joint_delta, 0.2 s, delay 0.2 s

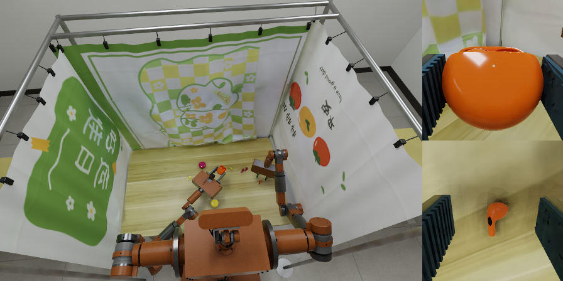R joints 130 -85 -91 -88 6 127 26, 445 -307 50, 0 0 -100, -43 -90 0, 48. L joints -83 -90 142 -103 25 13 -21, 462 -39 141, 68 -73 -6, -73 -68 2, 48. Camera -118 41 1395, 54 -3 -84, -8 -100 -2

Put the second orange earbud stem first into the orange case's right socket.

R472506491524507448482482 L496504501497498501499457
